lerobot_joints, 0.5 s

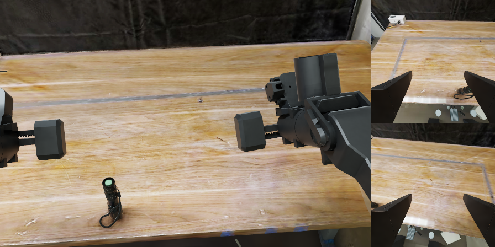R joints 7 72 73 -43 -1 -1, 356 -203 275, 75 10 -66, 14 -99 0, 86. L joints 1 69 73 -44 0 -1, 349 255 283, 76 1 -65, 2 -100 0, 86. Camera -122 0 768, 70 -6 -71, -8 -100 0
{"right_j1.pos": 7.4, "right_j2.pos": 71.6, "right_j3.pos": 73.1, "right_j4.pos": -42.9, "right_j5.pos": -0.5, "right_j6.pos": -0.6, "right_grip.pos": 100, "left_j1.pos": 0.7, "left_j2.pos": 69.4, "left_j3.pos": 73.0, "left_j4.pos": -44.2, "left_j5.pos": -0.3, "left_j6.pos": -0.6, "left_grip.pos": 100}

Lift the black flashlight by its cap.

{"right_j1.pos": 12.4, "right_j2.pos": 73.9, "right_j3.pos": 73.4, "right_j4.pos": -42.8, "right_j5.pos": -0.5, "right_j6.pos": -0.4, "right_grip.pos": 100, "left_j1.pos": 0.7, "left_j2.pos": 69.4, "left_j3.pos": 73.0, "left_j4.pos": -44.2, "left_j5.pos": -0.3, "left_j6.pos": -0.6, "left_grip.pos": 100}
